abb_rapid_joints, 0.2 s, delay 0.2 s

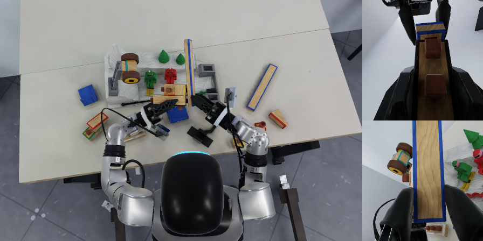R joints -27 -8 -16 -22 94 61 -15, 310 -18 173, 65 76 2, 41 -33 -85, 31. L joints -33 35 -4 14 83 -55 37, 306 39 156, 34 -88 33, 42 -17 -89, 31. Camera -32 36 1013, 31 -1 -95, -4 -100 0
T_ROB_R: MoveAbsJ [-27.2,-7.7,-15.8,-22.0,93.5,60.9,-15.4], vmax, fine, tool0;
T_ROB_R: g_MoveTo 31.0;
T_ROB_L: MoveAbsJ [-33.3,35.2,-4.2,14.1,83.3,-55.4,36.8], vmax, fine, tool0;
T_ROB_L: g_MoveTo 31.3;

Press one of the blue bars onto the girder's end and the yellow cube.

T_ROB_R: MoveAbsJ [-32.1,-16.1,-18.4,-16.6,106.3,65.2,-22.3], vmax, fine, tool0;
T_ROB_R: g_MoveTo 17.8;
T_ROB_L: MoveAbsJ [-32.5,35.2,-3.5,13.1,82.6,-55.4,34.8], vmax, fine, tool0;
T_ROB_L: g_MoveTo 17.7;
